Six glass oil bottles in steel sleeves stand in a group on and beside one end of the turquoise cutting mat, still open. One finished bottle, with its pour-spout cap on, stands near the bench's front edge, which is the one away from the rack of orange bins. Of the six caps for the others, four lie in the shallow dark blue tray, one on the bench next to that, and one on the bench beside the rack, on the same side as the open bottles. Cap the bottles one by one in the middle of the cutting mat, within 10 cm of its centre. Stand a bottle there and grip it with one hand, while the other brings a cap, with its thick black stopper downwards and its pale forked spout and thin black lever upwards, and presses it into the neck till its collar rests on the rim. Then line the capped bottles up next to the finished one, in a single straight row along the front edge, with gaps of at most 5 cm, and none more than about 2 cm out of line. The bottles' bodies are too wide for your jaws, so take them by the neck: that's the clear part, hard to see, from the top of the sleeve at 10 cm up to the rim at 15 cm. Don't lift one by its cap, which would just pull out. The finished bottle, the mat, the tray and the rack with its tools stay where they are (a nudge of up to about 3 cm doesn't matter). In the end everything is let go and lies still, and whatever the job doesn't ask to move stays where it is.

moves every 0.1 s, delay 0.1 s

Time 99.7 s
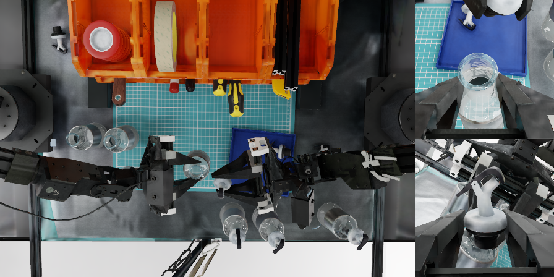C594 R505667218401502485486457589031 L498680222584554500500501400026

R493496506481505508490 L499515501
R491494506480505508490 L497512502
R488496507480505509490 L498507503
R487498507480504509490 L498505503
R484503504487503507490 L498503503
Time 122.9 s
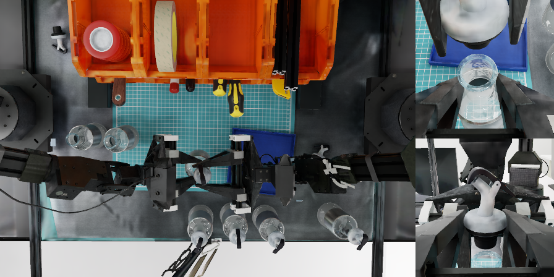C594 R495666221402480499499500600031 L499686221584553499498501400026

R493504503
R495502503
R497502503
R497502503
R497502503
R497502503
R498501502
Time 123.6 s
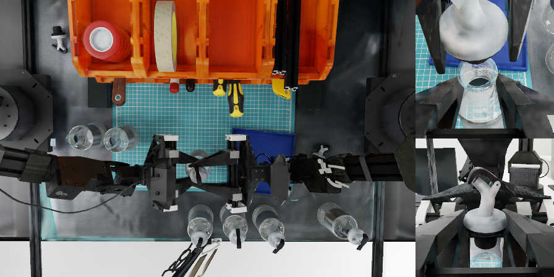C594 R494667222402480499499500600031 L499686221584554499498501400026

hold
hold
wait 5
R499503500501501500490
R499506498502500499490
R499508498504500499490
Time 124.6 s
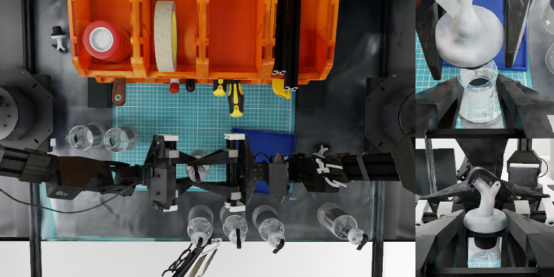C594 R493668222402480499499501600031 L499686221584554499498501400026

R499506498503500499490
R500503498
hold
hold
hold
hold
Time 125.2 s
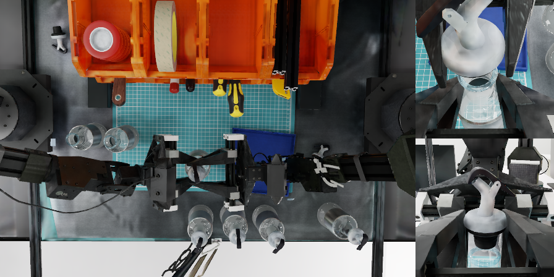C594 R493670222402481499499499600031 L499686221584554499498501400026

hold
hold
R499501500498500501490
R499502499495500502490
R499500499496500502490
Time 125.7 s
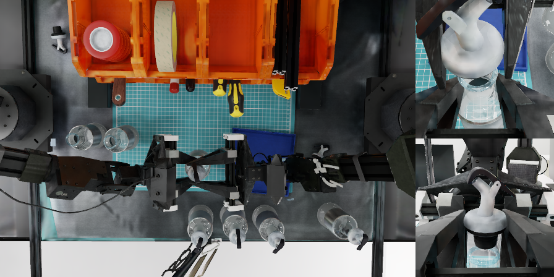C594 R492670222402480499500499600031 L499686221584554499498501400026

R500499498
R501499497
R501500497
R501500497
R501500497
R501500498
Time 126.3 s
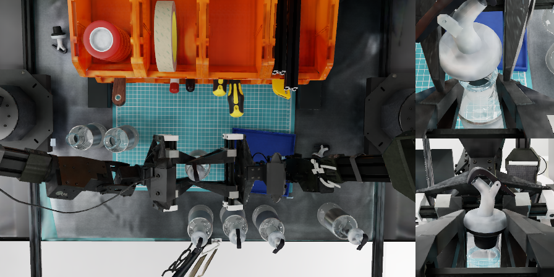C594 R492670222402479500500501600031 L499686221584554499498501400026

hold
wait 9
R500501500502500500490
R501502500503500499490
R501505500503500499490
R501509500
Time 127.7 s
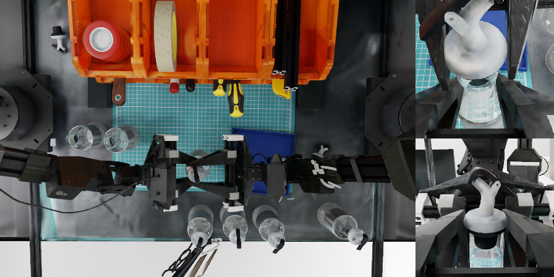C594 R492670221402479500500501600031 L499686221584554499498501400026

R501512501
R501513501
R500511501
R500511501
R500509501
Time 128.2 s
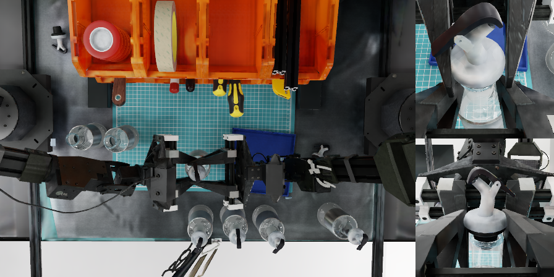C594 R493674221402480499500499600031 L499686221584554499498501400026

R500509501
R500509500
R499509501
R499508501
R499508501
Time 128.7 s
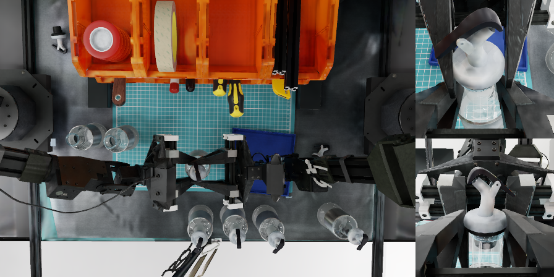C594 R493675221403477499500498600031 L499686221584554499498501400026

R499508501
R499508501
R499508501
R499508501
R499508501
R499508501
R499508501
R499508501
R499508501
R499508501
R499508501
R499508501
R499504501500500499516
R500500501500500500516
R499501501500500500513
R499501505
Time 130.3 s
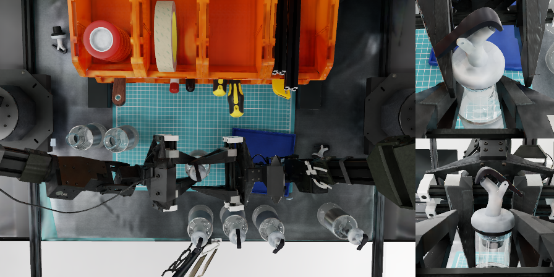C594 R493675220403477498498499600045 L499686221584554499498501400026

R514501506
R529501507
R530499506
R529496502497499498500 L503491499
R527496502494499496500 L507483498
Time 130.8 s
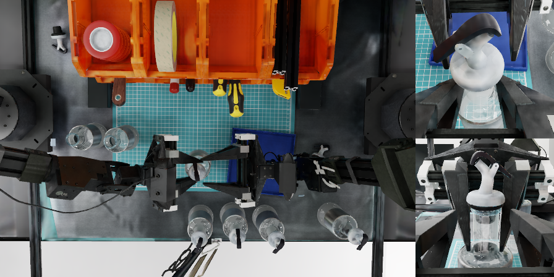C594 R500678221402479499499499600046 L499686221584554499498501400026

R524501503489498492500 L508476498
R521505503485497488500 L507470499498499498490
R518507503483497487500 L498463487497502496490
R516508503483497486500 L490457471496506494490
R511505502490499491500 L491464469495506494490
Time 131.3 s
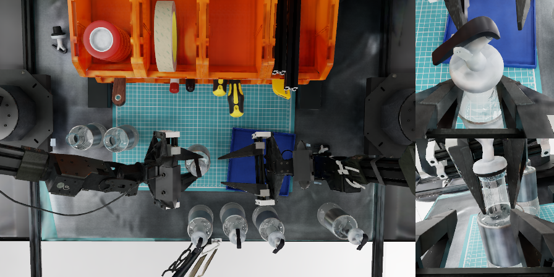C594 R509681222400494498497521598046 L499683223582558501498504400026

R509504502492499492500 L485473464496508495490
R510505501490499491500 L478479461497510496490
R511505501489499491500 L475480459498512496490
R512505500489499491500 L473481455498513496490
R512506500489499490500 L472483456497513496490
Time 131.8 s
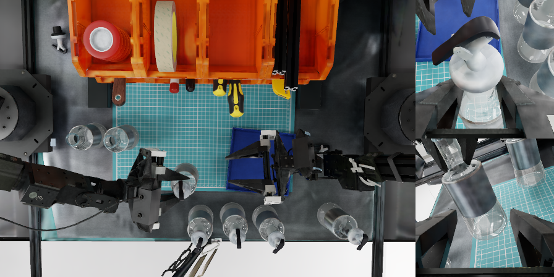C594 R513684222400508496499538592046 L490678212582557491488502401026

R511506500490499490500 L473484457497512497490
R511506500489499490500 L476485457497512496490
R512506500490499491500 L480487458497511496490
R511506501491500492500 L483489462498511497490
R508504502494500494500 L487487470498508497490
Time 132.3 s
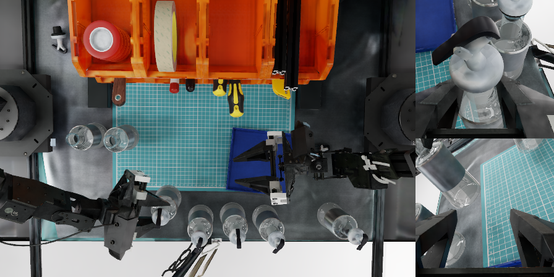C594 R517688221403521492505554584046 L480678199580556479473502404026

R509504502493500493500 L493492475497506497490
R510505502491501492500 L497496478497505497490
R510505503491501491500 L498500479498505497490
R508504503494501494500 L498498481499504498490
R507503503495501495500 L498497484499503498490
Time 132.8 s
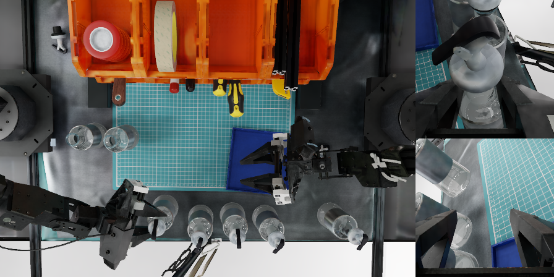C594 R520690220406531488512565575046 L478680194579556475469501405026

R508504503495501494500 L499496485498503497490
R508503503495501494500 L500496485498503497490
R507504503495501494500 L500497485498503497490
R507503504495501494500 L500497486498502497490
R505502504497501496500 L499495487498503497490
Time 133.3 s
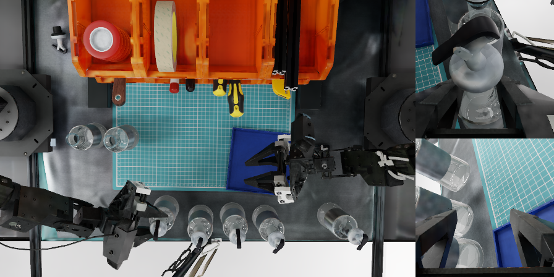C594 R523692219409538486519571568046 L479683193579556474468501405026

R503501504 L498491487498503497490
R502500504 L498491489498502498490
R502500504 L497491488498502498490
R502499504 L497491488498502498490
R502499504 L498490488498502498490
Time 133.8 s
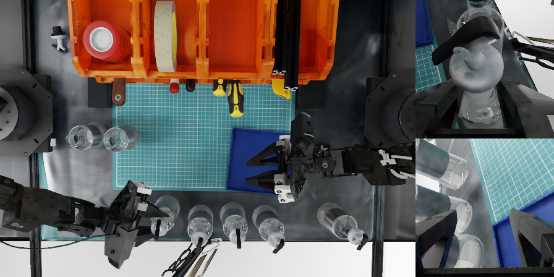C594 R524692219410540485521572566046 L479684192579556474468501405026

R501499503 L499490490498502498490
R500500503 L500491493499501498490
L501492496
L501493497
L501495498
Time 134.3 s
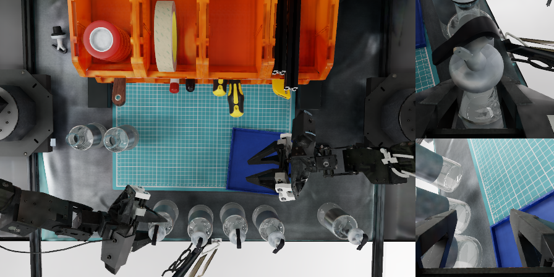C594 R524692220410540486522572566046 L478683190579555473466501406026

L501496499
hold
hold
hold
hold
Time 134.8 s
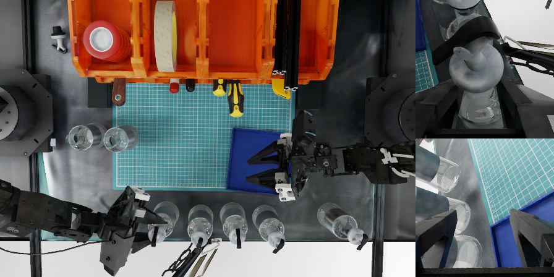C594 R524692220410540486521571567046 L478682189579554472466501406026

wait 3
R505504499495501495500 L502507499500500501490
R511507498490502490500 L502513498501500503490
R515510498487504486500 L503517498501500503490
R516510498486504485500 L503521499501500503490
R516510499487505485500 L502516499501500502532
R516510499488505485500 L502511500501500502532
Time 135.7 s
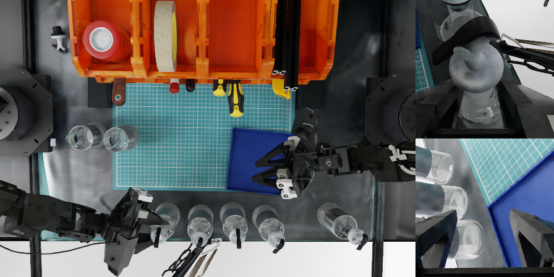C594 R529695219416551482535577553046 L479685188578555472466501406030

R516509498488506485500 L501509502501499502523
R517508499488506484500 L500510503501499502505
R517507499488507484500 L499510503
R517507500489507484500 L499510503
R517506500490508485500 L492503505
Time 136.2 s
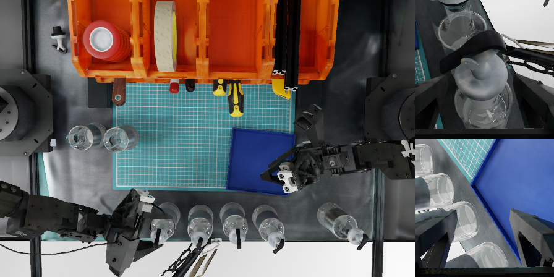C594 R535698218427565478557575533046 L480685187578555472465501406056

R517505500491509485500 L484496507
R516504500492509485500 L473487510
R514504500492509486500 L466480510
R509501499493507489500 L470483508499500500500
R508499499493508489500 L469490514498491501500
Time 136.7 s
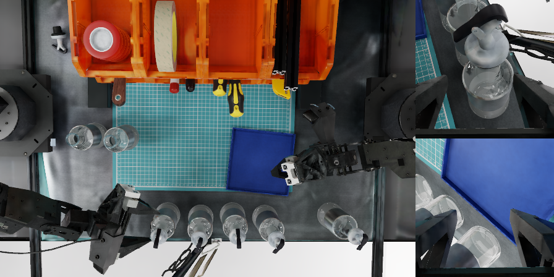C594 R543700219439576477575564516046 L472681191578556473466502406056

R510499499493510488500 L466496519498484501500
R507499499494508491500 L474498514499488500500
R508499500495508490500 L475502515499486501500
R510498500495510488500 L474503521499482501500
R513498501495513486500 L469503523499479501500
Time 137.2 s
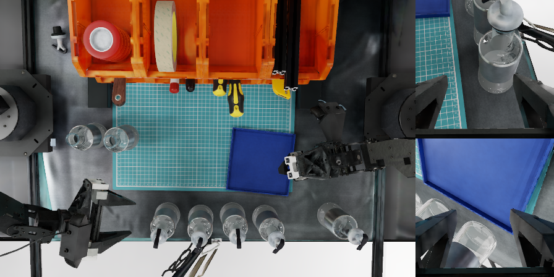C594 R548700219449583477585552500046 L461678198582555488486499401056

R515498501495513485500 L467503523500479501500
R515497502496512485500 L467503525501478501500
R515496502497513485500 L467501525501478500500
R515496503498515485500 L465501526501478500500
R516496504499515486500 L465500526501479500500
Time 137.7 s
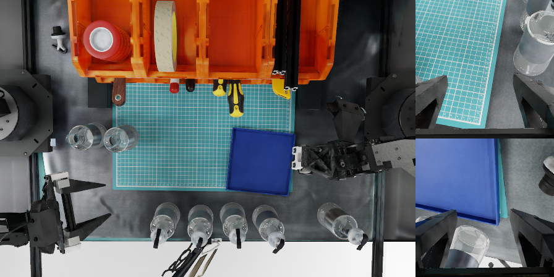C594 R556699221464591480592532479046 L448678208582555515520497402056

R516496504500515486500 L464499526502479501500
R516496503500514486500 L464498526502478500500
R517498502501514486500 L464497525502478500500
R516498502502513487500 L466497523503480500500
R511499500502509491500 L476498516503486500500
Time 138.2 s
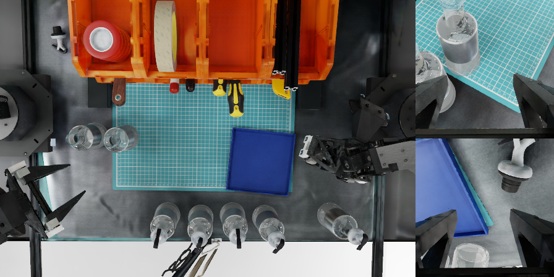C594 R563698224479597486589513457046 L433677220572555542552498414056

R509501499501508492500 L481500515503489500500
R509503499501508492500 L485501516503489500500
R509504499502508492500 L486502516503490500500
R508505498502506493500 L488502514503492500500
R505503498501503495500 L492502509503496500500
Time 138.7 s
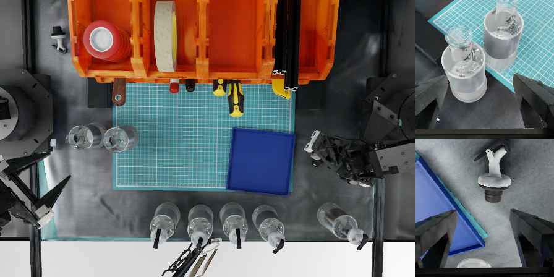C594 R568699225488599489584505446046 L426676226563554556567499425056

R502506498501502497500 L497504509503498500500
R501508497501502497500 L501506510
R501509497500502497500 L503507510
R503510497501501497500 L504507511502499500500
R503511497501501497500 L504506511
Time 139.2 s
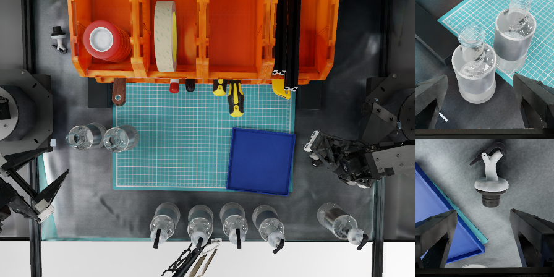C594 R568701224489599490583503444046 L425677229561554558569500427056

R505512498501501496500 L504506510
R505509499501501496500 L503505508
R506507499501501496500 L502503506
R505505499501501497500 L501502505
R505504499501501497500 L501501505
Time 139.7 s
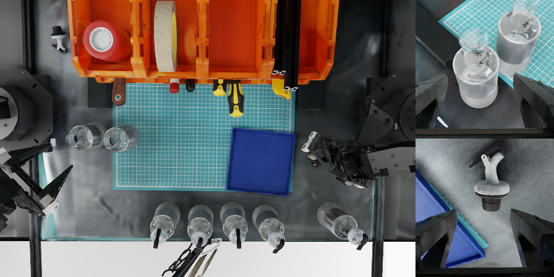C594 R567703224490599490583503444046 L426679230561554558569500428056

R505504499501501497500 L501501505
R505504499501501497500 L500501503
R504503500
R503502500
R502501500
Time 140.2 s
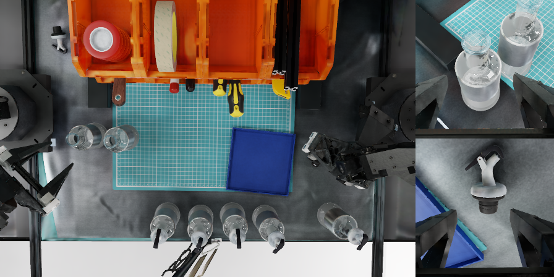C594 R568704224491599491582502443046 L426679231561553559569500428056

hold
hold
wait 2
R502507501499500500500 L502504505
R504514501 L504507510500499500500
R503517500498499501500 L507509512
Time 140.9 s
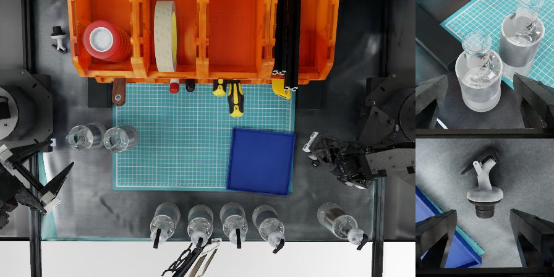C594 R569706224492599491582501442046 L427680232561553559569501428056

R500518499 L510509512
R498518499 L512511514
R498517499 L515513515
R499512499 L513512514500500500493
R499508499 L510509511500500500493
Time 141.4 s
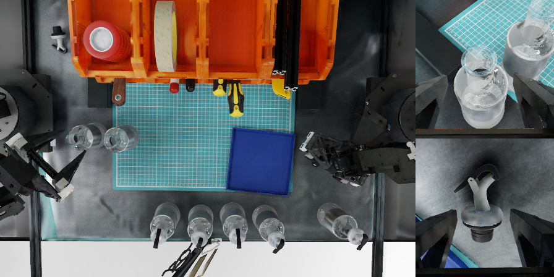C594 R569713223492599489582501443046 L432684238560553560570500429055

R500505500 L506505506501500500492
R500502500 L503503504501500500495
R501501500500498501492 L501501502500500500487
R500500500499499501492 L500500501500500500489
R500500500500499500495 L500500501500500500494
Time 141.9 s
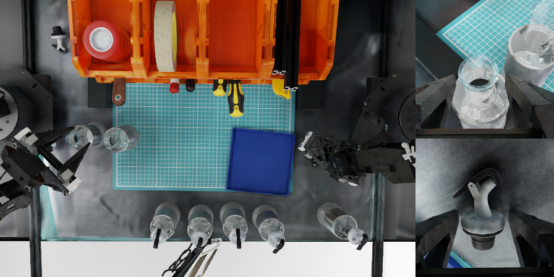C594 R569715223492599489582501443042 L434686240561553560570501428039

hold
hold
hold
R500500500500500501481 L500500500500500500478
R499500500500500501481 L500500500500500500478
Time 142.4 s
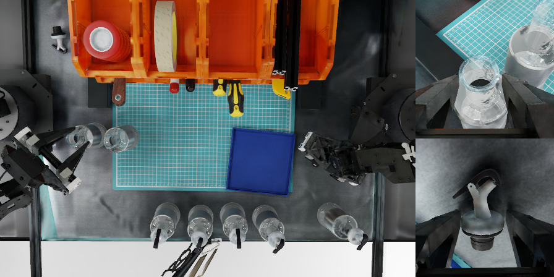C594 R569715223492599489582501443035 L434686240561553560570501428031

R499500500500500500489 L500499500500500500488
R500500500500500500489 L500500499500500500489
R500499499499500500489 L500500500500500500489
R500500500 L500500500500500500489
R500490500 L500496499
R499480500500500501490 L500493500
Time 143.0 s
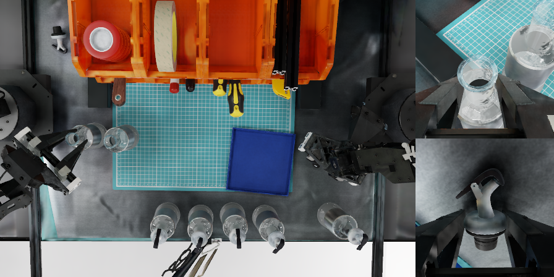C594 R569715223492599489583501444031 L434686240561553560570501428026

R499482500 L500493500
R489481498499494506490 L500489499
R484480496498490510490 L501486498
R482482495498489511490 L501485497
R484487496498492509490 L501488497
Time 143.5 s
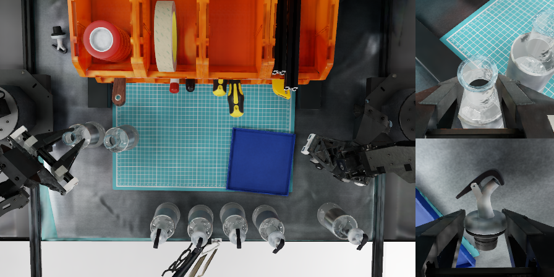C594 R568708223487598488587505450031 L434683241560552560570501428026

R486491497498494507490 L501489497
R486492497498494507490 L501490497
R487493497499495507490 L501490497
R488493497499496506490 L501491497
R491495498499497504490 L502494496
